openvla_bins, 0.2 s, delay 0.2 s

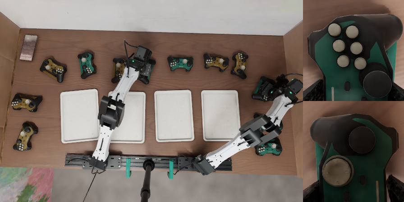R 656 -62 1148, 13 -23 96, 86 51 1, 63. L -45 -186 1159, 15 -11 98, 95 29 -11, 63. Camera 1147, 1 -17 -99

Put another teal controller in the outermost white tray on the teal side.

121 129 107 128 128 127 63 124 131 104 128 127 129 59
